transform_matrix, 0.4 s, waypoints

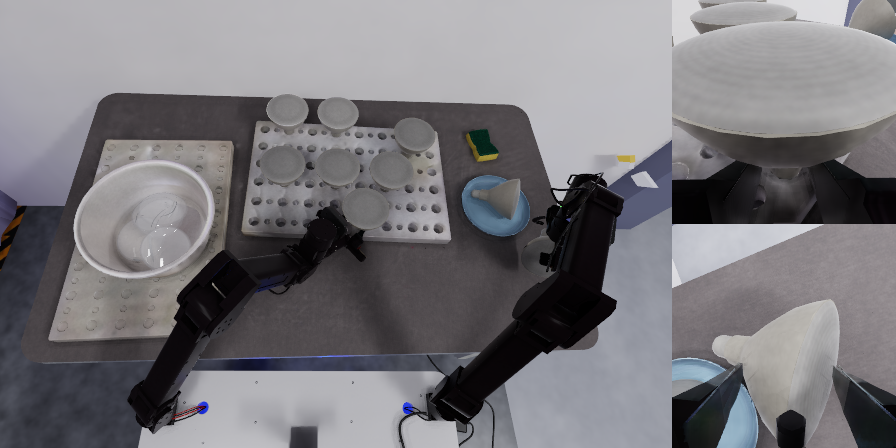R 336 -584 127, -2 -29 -96, -94 34 -9, 73. L 434 -136 44, 61 -72 -33, -76 -65 -1, 36. Camera 2 -2 925, 44 -7 -90, -2 -100 7
right matrix: -0.354 -0.935 -0.017 0.336 -0.892 0.343 -0.294 -0.584 0.281 -0.089 -0.956 0.127; gripper: 0.073
left matrix: 0.209 -0.763 0.611 0.434 -0.256 -0.646 -0.719 -0.136 0.944 -0.006 -0.330 0.044; gripper: 0.036

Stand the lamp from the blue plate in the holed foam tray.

right matrix: -0.123 -0.991 0.061 0.336 -0.954 0.102 -0.281 -0.552 0.272 -0.092 -0.958 0.135; gripper: 0.032
left matrix: 0.209 -0.763 0.611 0.431 -0.256 -0.646 -0.719 -0.133 0.944 -0.006 -0.331 0.046; gripper: 0.054
